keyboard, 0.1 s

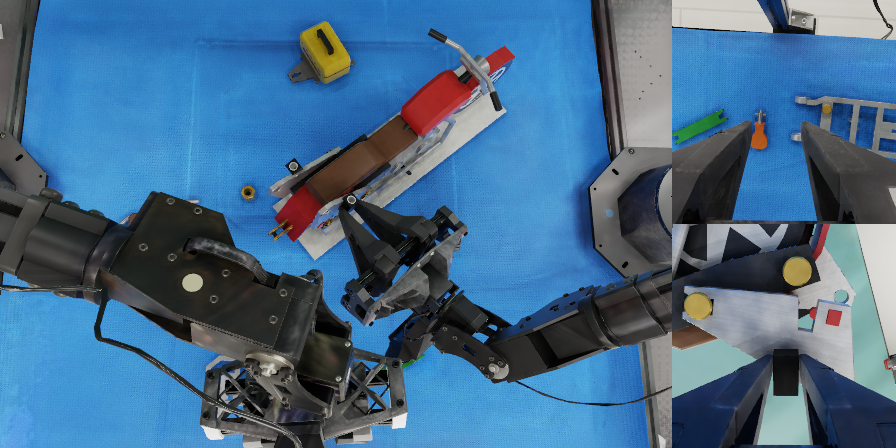R 38 523 112, -67 23 70, -73 -32 -60, 14. L -2 466 -92, 7 90 -43, -100 5 -6, 26. Camera 675, 4 98 19, 100 -4 0

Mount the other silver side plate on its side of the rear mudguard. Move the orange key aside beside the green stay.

R> d1 x14
